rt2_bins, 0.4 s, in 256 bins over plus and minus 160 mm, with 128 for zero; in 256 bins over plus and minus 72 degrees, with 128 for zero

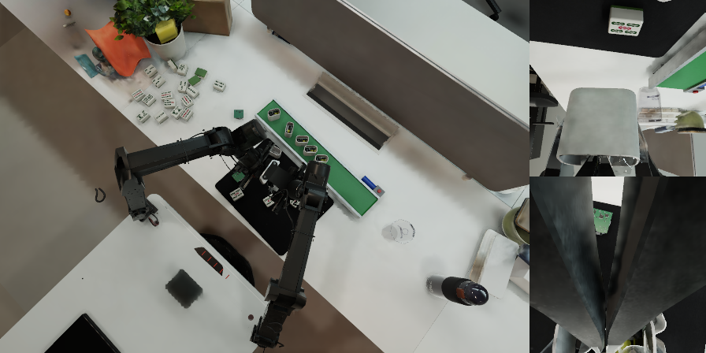R 379 -13 174, -8 59 -80, 99 16 3, 46. L 377 5 195, 9 -73 -68, 99 15 -2, 0. Camera 208 -118 1071, 18 16 -97, 68 -74 0

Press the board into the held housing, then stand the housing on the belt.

0 129 125 117 125 131 128 154 130 128 140 125 125 128 255
